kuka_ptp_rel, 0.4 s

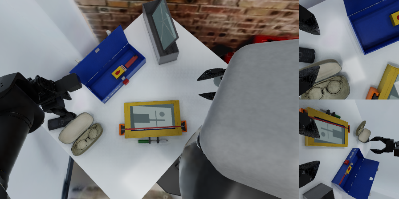R joints 98 -41 -30 -157 -17 1 13, 169 -155 193, 57 60 -55, 73 -69 1, 51. L joints 75 146 44 -79 31 8 -57, 494 237 91, -12 -5 -99, -91 40 9, 69. Camera 183 100 854, 13 -14 -98, -72 -69 0

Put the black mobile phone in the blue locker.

R: GRIP(52.4)
L: PTP_REL {A1 1.18, A2 -3.45, A3 -1.40, A4 5.89, A5 -4.92, A6 -11.04, A7 0.72}
L: GRIP(70.9)
